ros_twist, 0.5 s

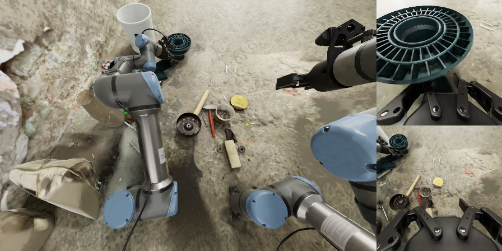R 376 -323 401, 45 -3 -89, -2 -100 2, 88. L 926 118 26, 39 -53 -75, -81 -58 0, 58. Camera 77 14 769, 40 0 -92, 0 -100 0

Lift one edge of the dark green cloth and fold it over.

right_twist: {linear: {x: 0.000, y: 0.000, z: 0.000}, angular: {x: 0.00, y: 0.00, z: 0.00}}
right_gripper: {position: 0.088}
left_twist: {linear: {x: 0.005, y: -0.006, z: -0.010}, angular: {x: 0.00, y: 0.00, z: 0.00}}
left_gripper: {position: 0.057}
